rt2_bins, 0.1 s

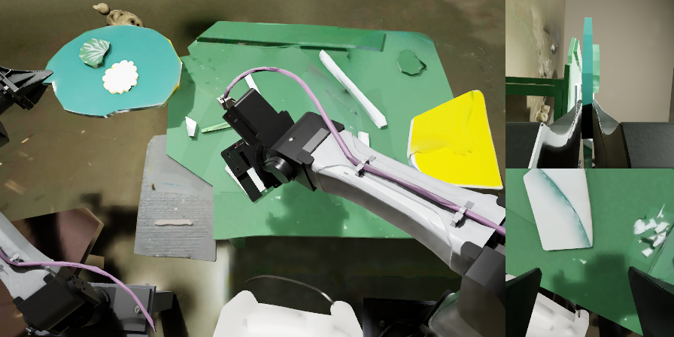R 259 -14 66, 30 21 -93, 61 -79 1, 87. L 475 494 35, 79 -61 -3, 5 1 100, 9. Camera 57 -5 714, 31 4 -95, 5 -100 -3

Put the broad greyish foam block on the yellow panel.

0 128 131 124 128 128 130 0 128 128 128 128 128 128 255
